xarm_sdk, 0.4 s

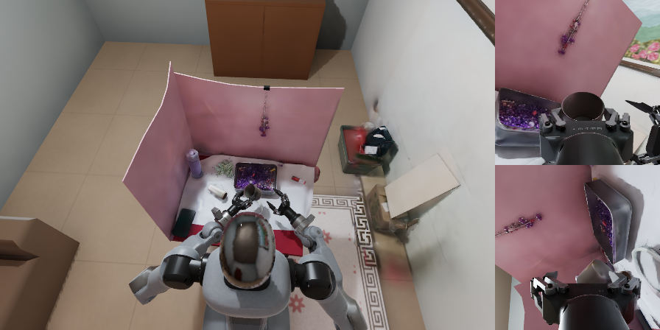R 446 -93 156, 72 69 -5, -30 25 -92, 97. L 467 5 149, 80 -60 -1, -51 -70 50, 76. Camera -182 -7 1381, 55 3 -83, 6 -100 0
right.set_servo_cartesian([445.7, -93.2, 155.8, -92.9, 22.9, -47.1])
right.set_gripper_position(808)
left.set_servo_cartesian([466.8, 5.0, 149.3, 91.0, -60.3, 52.5])
left.set_gripper_position(632)

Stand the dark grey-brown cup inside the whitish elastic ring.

right.set_servo_cartesian([450.8, -122.4, 166.1, -96.6, 5.6, -45.8])
left.set_servo_cartesian([441.4, 2.7, 119.8, 123.3, -68.7, 21.7])
left.set_gripper_position(289)
